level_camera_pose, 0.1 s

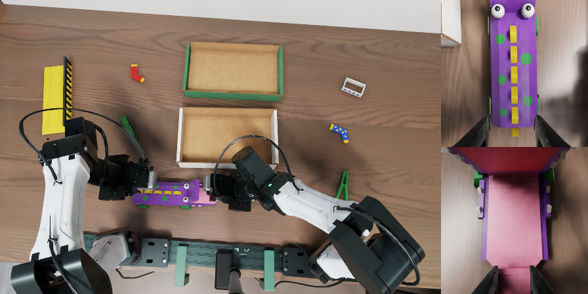R 9 892 154, -61 79 1, 3 2 100, 21. L -198 798 162, 42 91 -2, -4 0 -100, 33. Camera 925, 1 95 31, 100 -1 0
R502723288439579501503502600021 L450700291542591498496500400033

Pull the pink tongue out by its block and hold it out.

R512723288439580501503502600000 L450700291542591498496500400032
